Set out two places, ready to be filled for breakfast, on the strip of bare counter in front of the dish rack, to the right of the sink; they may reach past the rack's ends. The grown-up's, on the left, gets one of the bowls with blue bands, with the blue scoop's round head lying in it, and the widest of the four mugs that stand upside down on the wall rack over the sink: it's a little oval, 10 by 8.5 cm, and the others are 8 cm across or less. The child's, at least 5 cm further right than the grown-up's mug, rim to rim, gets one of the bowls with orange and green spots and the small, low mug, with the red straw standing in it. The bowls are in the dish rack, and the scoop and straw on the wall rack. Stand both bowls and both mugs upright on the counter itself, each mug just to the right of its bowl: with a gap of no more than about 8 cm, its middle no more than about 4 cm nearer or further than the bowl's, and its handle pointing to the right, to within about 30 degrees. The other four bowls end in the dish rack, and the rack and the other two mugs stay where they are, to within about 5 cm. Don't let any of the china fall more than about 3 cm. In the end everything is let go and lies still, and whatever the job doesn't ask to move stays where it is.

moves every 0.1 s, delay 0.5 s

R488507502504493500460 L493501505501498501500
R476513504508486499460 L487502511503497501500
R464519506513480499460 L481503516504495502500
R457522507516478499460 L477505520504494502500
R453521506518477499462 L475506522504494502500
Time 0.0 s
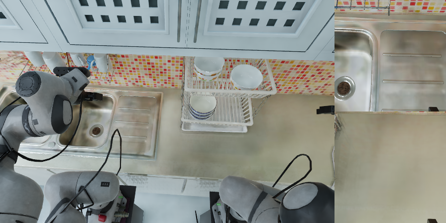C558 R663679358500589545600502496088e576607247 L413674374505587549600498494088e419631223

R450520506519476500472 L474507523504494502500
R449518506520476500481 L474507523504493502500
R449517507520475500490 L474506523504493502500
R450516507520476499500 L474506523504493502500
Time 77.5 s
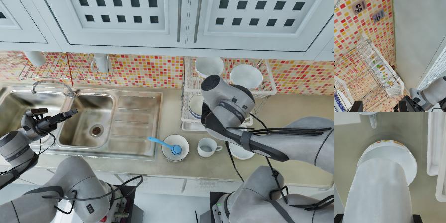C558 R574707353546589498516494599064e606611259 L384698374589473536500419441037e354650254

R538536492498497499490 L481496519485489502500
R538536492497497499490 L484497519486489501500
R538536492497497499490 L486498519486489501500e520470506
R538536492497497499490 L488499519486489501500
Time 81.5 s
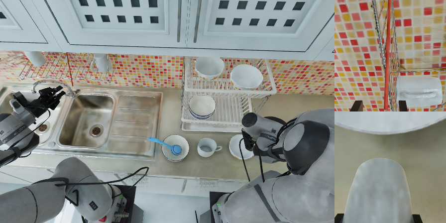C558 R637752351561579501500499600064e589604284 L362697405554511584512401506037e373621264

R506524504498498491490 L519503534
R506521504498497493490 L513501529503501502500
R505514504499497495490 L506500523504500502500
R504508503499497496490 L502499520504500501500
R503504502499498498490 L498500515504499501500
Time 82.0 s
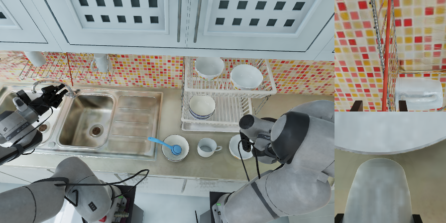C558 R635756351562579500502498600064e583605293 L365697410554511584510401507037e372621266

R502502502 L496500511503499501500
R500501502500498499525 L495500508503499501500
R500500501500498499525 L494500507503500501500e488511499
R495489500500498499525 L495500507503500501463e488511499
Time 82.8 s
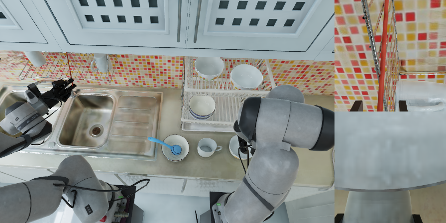C558 R637762352566575499501500600067e571610309 L373698418555512583511401507037e369623271

R483477487498501504500 L499500500500501500494
R483481486498501504500
R485489486497501505500 L502497497
R487495487497501504500 L503495495
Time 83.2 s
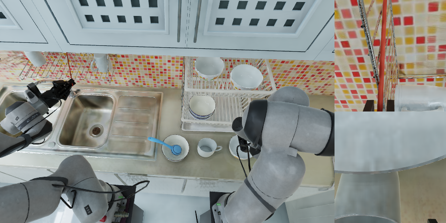C558 R637758355569572502499498600089e574608304 L371698420554510584511401505011e367624271

R490499487497501503500 L504492493
R493500488497500502500 L505490492
R494501488496500502500 L505489490
R494501489496500502500 L507490488
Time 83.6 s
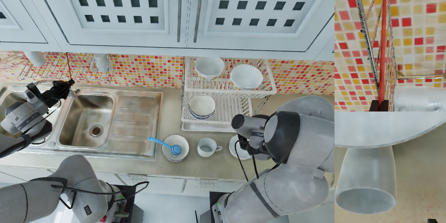C558 R635752355569572503499497600089e582605292 L371698420554509584511401504005e365626271

R495501491497501502500 L508494488
R496500495 L508497489
R498500497 L508500490497501499496
L508501492497501499496
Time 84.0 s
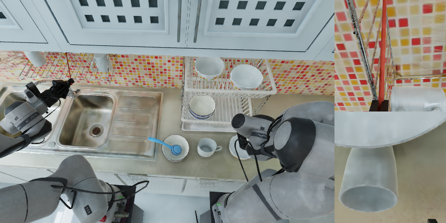C558 R633750354568573503500497600089e586604288 L371696420554509584512401503005e366626270

L508501492497501499496
L508501492497501499496
L507501493
L504501495
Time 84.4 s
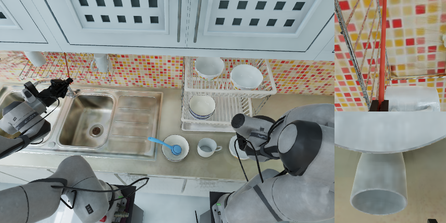C558 R632751352567574500500500600089e587604286 L370694419553508584512401502005e367625268

L503501497
hold
hold
L499498501
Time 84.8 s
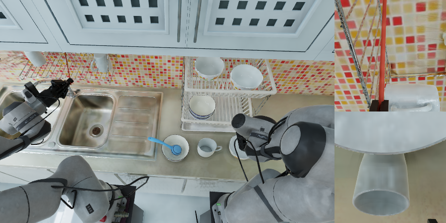C558 R631751351567575500500500600089e588604285 L372694418554509584511401503005e367625268

L499498501
L498497501
L498498502
L498498502
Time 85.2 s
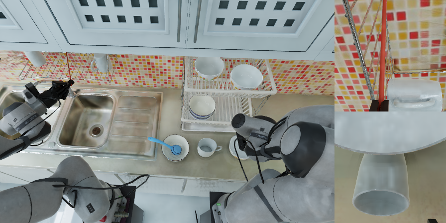C558 R631751351567575500500500600089e588604285 L373695417554511583512401505005e370623268

L498498502
L498498502
L498498501
L499498501
L499498501
L499498501
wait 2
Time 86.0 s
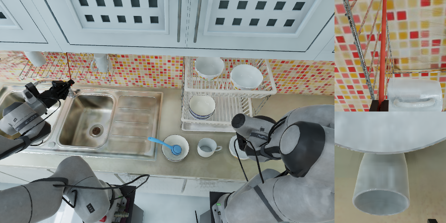C558 R632751351567574500500500600089e588604285 L373695417554511583511401505005e370622268

hold
hold
hold
hold
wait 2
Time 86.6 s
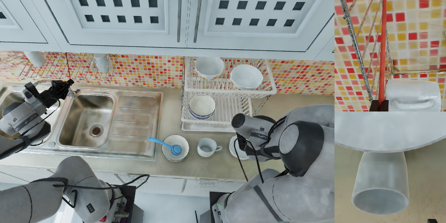C558 R632751351567574500500500600089e587604285 L372694417554510583511401505005e370623268

R507497501501503506500 L507495489
R516494501502507513500 L514489478
R522491501503509517500 L520485466
R526488500503509520500 L524485458
R523488499503508520500 L526487454
R519489499503507519500 L527488454
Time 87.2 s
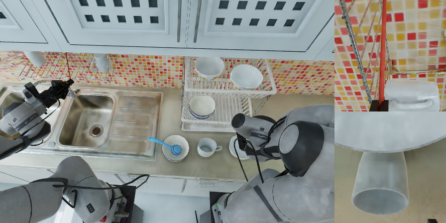C558 R632751352567574500501500600089e588604285 L372694417554510583511401504005e370623267

R515490500504506517500 L529487455497501499496
R513491501503505516500 L531486455496502499496
R511492501503504514500 L533485456493503499496
R511493501503503513500 L534485456491504499496
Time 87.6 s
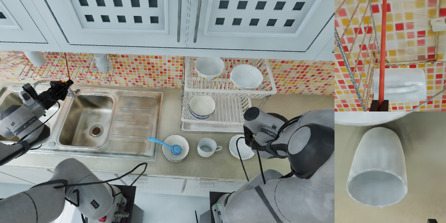C558 R638749352557582495511498599089e592605281 L376688410554509584512401502005e376621259

R510494501503502512500 L536486458486505499496
R509494501503502511500 L538487460482507499496
R508494501503501510500 L540489462478508499496
R507495501502501509500 L540491464475508500496
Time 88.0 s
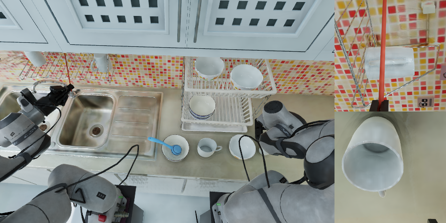C558 R644746351544590493521498598089e598606273 L382683398554510584512401504005e388620247

R506495501502501509500 L539493466473508500496
R506495501502501508500 L538494466472508500496
R505495501501500507500 L537494467471508500496
R505496501501500507500 L535493468471508501496
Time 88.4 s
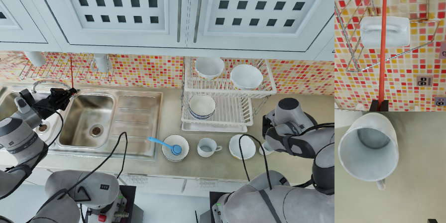C558 R647745351534594493527498596089e601607269 L392676387559519578513402514005e402622235

R504496500500500507500 L535494471473507501496
R505496500500500506500 L536495473474506500496
R504496500500500506500 L538498476475505500496
R504496500500500506500 L539501478476505500496e513496505
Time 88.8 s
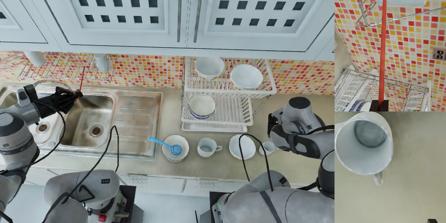C558 R649744351528596494530497595089e603608267 L404671378567535566515407534005e415623230

R504497499500499506500 L539503481478504500496e512496505
R504497499500499506500 L540504482479504499496
R504497499500499505500 L540505485481503499496
R503497500500499505500 L542505487482502498496
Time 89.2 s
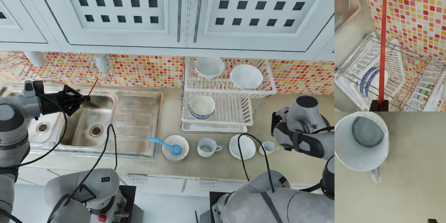C558 R651743352523597495533497594089e605609265 L416667369572548549519417553005e421624229

R503497500500499505500 L545504491484501497496
R503497500500499505500 L548505492485501496496
R504497500500499505500 L549508493486501496496
R504497500501499505500 L549510493487500496496
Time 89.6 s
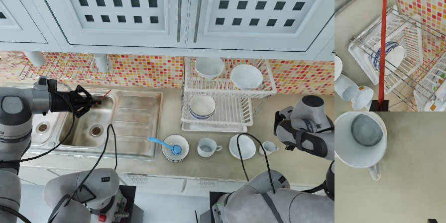C558 R652743352520598495535498594089e606610264 L429666363576556534523428566005e423624229

R503497500501499505500 L549512493487500496496
R503497499501499505500 L549512494488499496496
R503497499500499505500 L548513495488499496496
R503497500500499505500e508505493 L548514497489498496496
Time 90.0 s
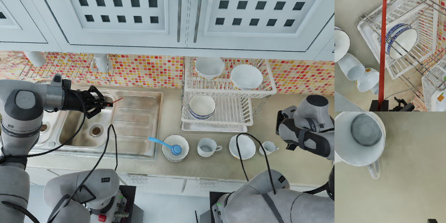C558 R653742352517598495536499593089e608611263 L442666360578558524524437574005e424624229

R503497500500499505500 L547514498489498496496
R503497500500499504500 L547515500489498497496
R504497500500499504500 L546515500489498497496
R504497500500499504500 L546516502488498497496
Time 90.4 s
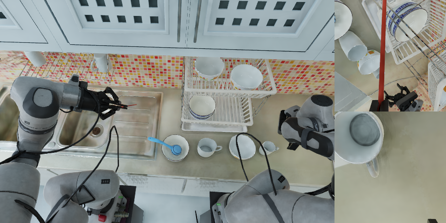C558 R654742352514599495538499592089e609612262 L457667358581556516523444580005e423624230

R504497500500499504500 L546517503488498498496
R504497500501498504500 L545518503488498498496
R503497500501498505500 L546518504488498498496
R503498499501498505500 L546518504488498498496
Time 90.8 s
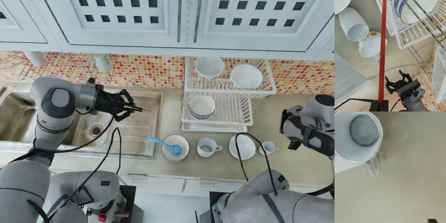C558 R655741352512599496540500592089e610612262 L471668355585553509522450584005e422623230

R503498499501499505500 L546519505489497498496
R503498500501499505500 L546518505489497498496
R503497500500499505500 L546518505489498498496
R503497501500499505500 L546517506489498499496
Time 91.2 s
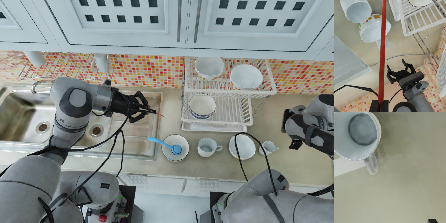C558 R656741352510599496541500591089e610612261 L486669353587549503522457588005e419621232

R504497501500499504500 L547517507490498499496
R504497501501498504500 L548516508490498499496
R504497500501498504500 L549517508491498499496
R504497500501498505500 L549518509491498499496
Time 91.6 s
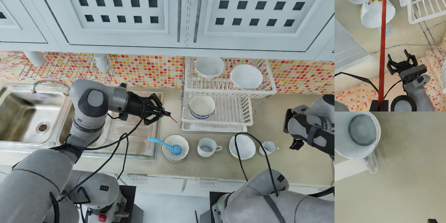C558 R657741351507600496542500591089e611613260 L500671351589545498521464591005e418618237

R503498500501499505500 L549518509491498499496
R503498500501499505500 L549519510491498499496
R503498500501499504500 L549519510492497499496
R504497500501499504500 L549520511493497499496
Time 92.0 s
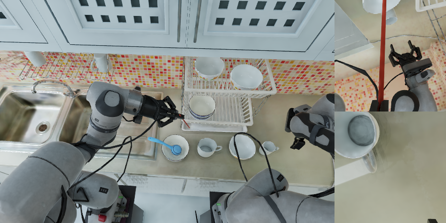C558 R658740352505600496543501590089e613614260 L514673349591541494520470593005e418613243

R504497500501499504500 L549521510494498499496
R504497501501498505500 L549522510495498499496
R504497501501498505500 L550522511495498500496
R504497501501498505500 L550523511495497500496
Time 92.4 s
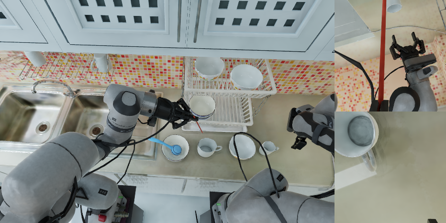C558 R658740351502600497545502590089e614615259 L528675348593537490519476595005e420609252

R504497501501499504500 L551523511496497499496
R504497500501499504500 L550523511496497499496
R504498500501499504500 L550524512497497499496
R504498500501499505500 L550524512497497500496
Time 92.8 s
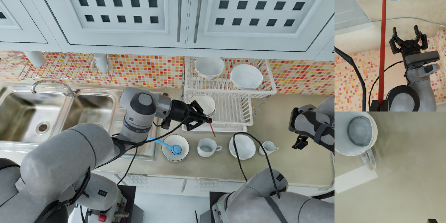C558 R659739351500600497546502589089e614615259 L542677347594533488518482597005e424606262

R504498500501499505500 L551524513498496500496
R504497501501498505500 L551525512498496500496
R504497501501498504500 L551525512498496500496
R504497501501498504500 L551526512498496500496
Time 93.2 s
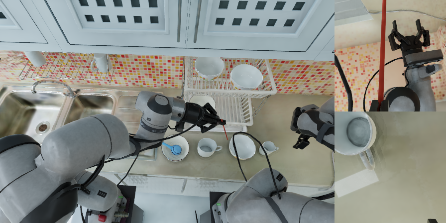C558 R660739352498600498547503588089e616616258 L556679346595529488517485597005e429604273

R504497501501499504500 L551526512498496499496
R504497500501499504500 L551526512499496499496
R505497500501499505500 L552526512499496500496
R505497500501499505500 L552526512499496500496
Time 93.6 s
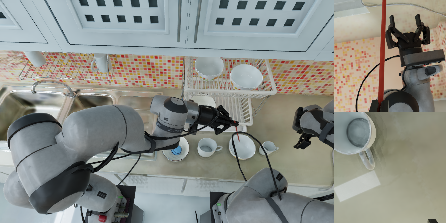C558 R661739351495600498548504588089e617617258 L570682345596526489515487598005e434603285

R505498501501498504500 L550525512499496500496
R504498501501498504500 L544524512499496501496
R503498501501498504500 L537523512499496501496
R503498500501498503500 L526520512499496502496
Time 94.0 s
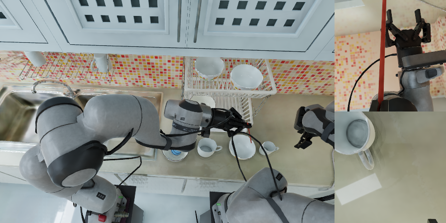C558 R662738351493600499549504587089e618618257 L584685345597522490513488598005e441606298

R503498500501498503500 L521518511500497502496
R503498500501498503500 L517517510500497503496
R503498500501498503500 L516516510500497503496
R503498500501498502500 L514516509500497503496
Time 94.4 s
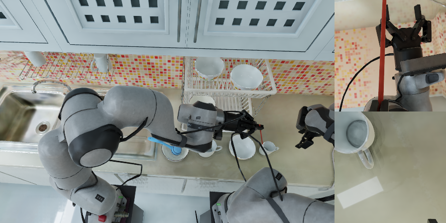C558 R663738351491600499550505586089e619619257 L597688345598520491511489599005e448611309

R502499501501498502500 L512516509500497503496
R501499501 L511516509501497503496
L510516509501497503496
R501499500 L510516509501497503496
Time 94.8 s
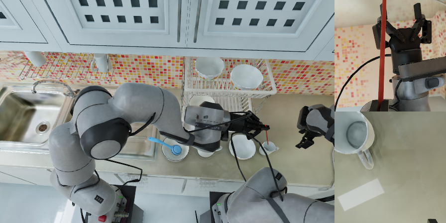C558 R663738351490599499550506586089e619619257 L604690345598518492510490599005e452615314

L507515509501497503496
L505514509501497503496
L502514509501497503496
L501513509501498504496
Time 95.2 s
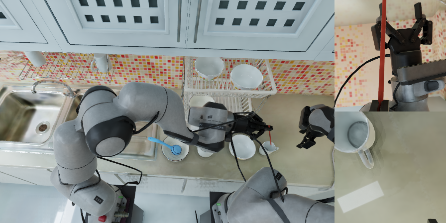C558 R663737352488599500549506587089e621620256 L607691345598518492510491599005e455617316

L500513509501498504496
L499513508501498504496
L500511506501499503496
L500508504
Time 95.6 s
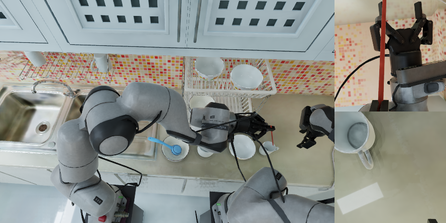C558 R664737352487599500548506587089e621621255 L610691345598517493509491599005e456618317

L501504502
hold
hold
hold
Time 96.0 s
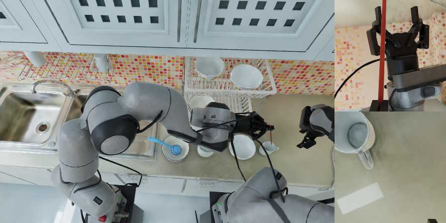C558 R664737352487599500548506587089e621621255 L609693347598519494508490599005e457618318

hold
hold
hold
hold
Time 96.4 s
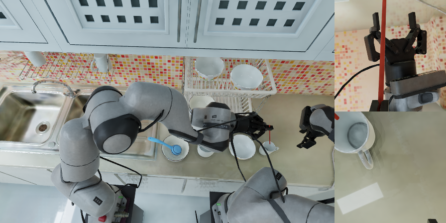C558 R664737352487599500548506587089e621621255 L610695348598520495507490599005e458619319

hold
hold
hold
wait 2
L501511500
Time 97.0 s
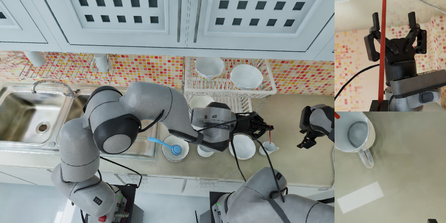C558 R664737351488599500548506587089e621620255 L610695347598520495508489599005e458619319

L503523500
L505534501499500500496
L508542501
L511543502
L513540504498499497496
L514532505499499496496
L514526506499499496496
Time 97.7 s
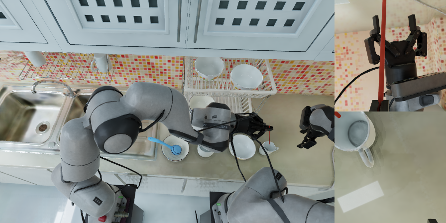C558 R664737351488599500548506587089e621620256 L610697347598521494508490599005e458620319

L514521506499498496496
L513517506500498496496
L511510505500498496496
L509505505500498496496
